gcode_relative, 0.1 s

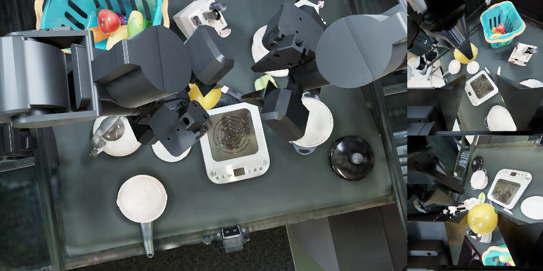R 34 -2 281, 1 66 -75, 33 -71 -62, 43. L 37 71 288, -12 -65 -75, -79 52 -33, 54. Camera 125 -28 702, -7 2 -100, 22 97 0

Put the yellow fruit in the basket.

T1 G91 G1 X-25.0 Y-3.9 Z-12.9 A-3.1 B-0.5 C3.5 S0.0
